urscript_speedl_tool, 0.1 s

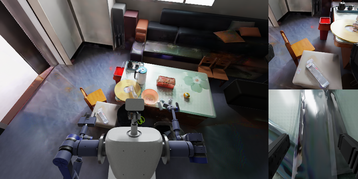R 513 1473 756, 26 74 62, 92 2 -40, 52. L -418 1176 489, -1 37 93, 100 4 0, 82. Camera 1504, 2 83 56, 100 -3 0

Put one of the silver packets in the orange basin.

speedl(in_tool([-0.021, 0.004, 0.012, -0.02, -0.03, 0.02]), a=5) # right
rq_move(93) # right
speedl(in_tool([0.000, 0.000, 0.000, 0.00, 0.00, 0.00]), a=5) # left
rq_move(0) # left
